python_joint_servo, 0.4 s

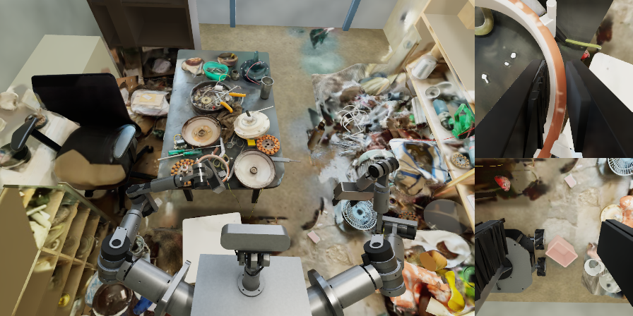R joints 152 -46 -70 -101 52 147 26, 345 -441 108, -1 2 -100, 0 -100 -2, 72. L joints 4 68 -35 -93 -51 90 -19, 458 126 51, 25 -23 -94, -86 -49 -11, 14. Camera -98 46 1202, 52 0 -86, 3 -100 2
right.servo_j([2.654, -0.811, -1.226, -1.764, 0.906, 2.561, 0.448])
right.gripper.move(0.072)
left.servo_j([0.070, 1.186, -0.617, -1.622, -0.898, 1.563, -0.333])
left.gripper.move(0.014)

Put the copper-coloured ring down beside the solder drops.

left.servo_j([0.069, 1.187, -0.616, -1.621, -0.897, 1.565, -0.335])
left.gripper.move(0.032)
